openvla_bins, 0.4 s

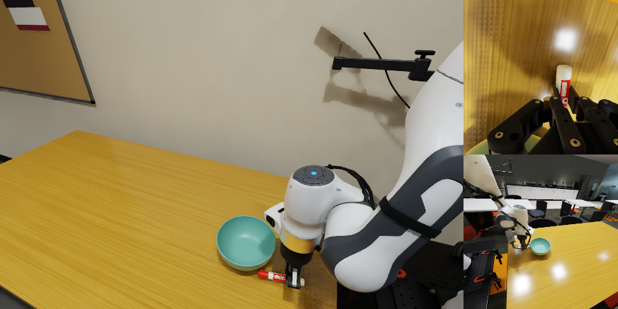R 152 326 593, 1 85 53, -21 52 -83, 18. Camera 612, 0 -85 -53

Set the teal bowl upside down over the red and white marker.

128 111 117 128 128 128 126
